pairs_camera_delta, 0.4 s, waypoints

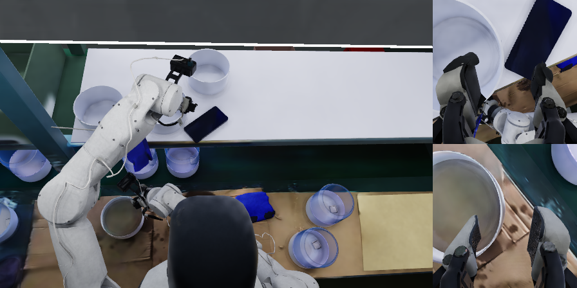R -317 209 1246, -61 7 79, 55 -68 48, 51. L -98 -123 955, 16 -5 99, 93 35 -13, 52. Camera 1354, 7 -48 -88

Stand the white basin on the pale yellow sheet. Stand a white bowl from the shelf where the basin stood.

R: position x=-13 y=-1 z=+3 rotation rx=+0.1 ry=+0.0 rz=+0.0 grip=-1 | L: position x=-6 y=-7 z=+9 rotation rx=+0.4 ry=-1.6 rz=-0.6 grip=-1
